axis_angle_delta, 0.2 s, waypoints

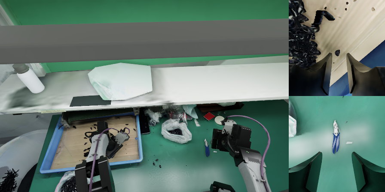R 226 -322 150, 66 -19 -72, -28 -96 0, 57. L 287 274 41, 12 -21 -97, -85 -53 1, 27. Camera -29 120 866, 67 -9 -73, -14 -99 0

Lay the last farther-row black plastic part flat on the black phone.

right position: 0.0 0.1 -0.1; rotation: 0.88 -0.48 -0.04 0.6; gripper: 5.7
left position: 0.3 0.1 -0.7; rotation: -0.30 0.89 0.34 0.1; gripper: 2.8
